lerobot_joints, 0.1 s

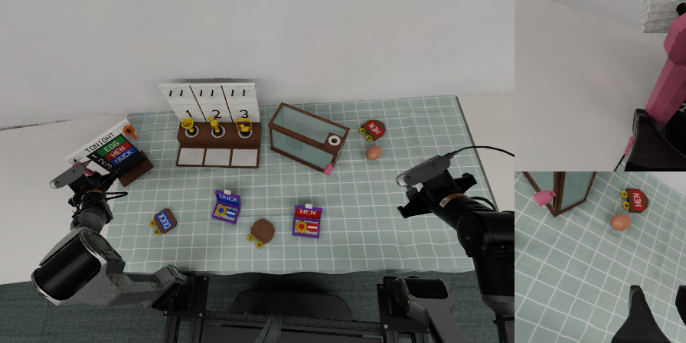R joints 1 45 -45 1 54 -31, 221 -298 249, 61 -1 -79, 40 -86 32, 34. L joints 48 89 -34 15 -22 -11, 300 570 136, 67 54 -51, 63 -78 0, 17. Camera 0 0 850, 39 10 -91, 2 -100 -9
{"right_j1.pos": 1.4, "right_j2.pos": 45.4, "right_j3.pos": -44.5, "right_j4.pos": 1.0, "right_j5.pos": 54.4, "right_j6.pos": -31.0, "right_grip.pos": 34, "left_j1.pos": 47.8, "left_j2.pos": 88.7, "left_j3.pos": -33.6, "left_j4.pos": 15.4, "left_j5.pos": -21.7, "left_j6.pos": -11.3, "left_grip.pos": 17}

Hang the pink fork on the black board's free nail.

{"right_j1.pos": 1.4, "right_j2.pos": 45.4, "right_j3.pos": -44.5, "right_j4.pos": 1.0, "right_j5.pos": 54.4, "right_j6.pos": -31.0, "right_grip.pos": 34, "left_j1.pos": 48.0, "left_j2.pos": 89.3, "left_j3.pos": -34.0, "left_j4.pos": 16.1, "left_j5.pos": -22.3, "left_j6.pos": -11.3, "left_grip.pos": 0}
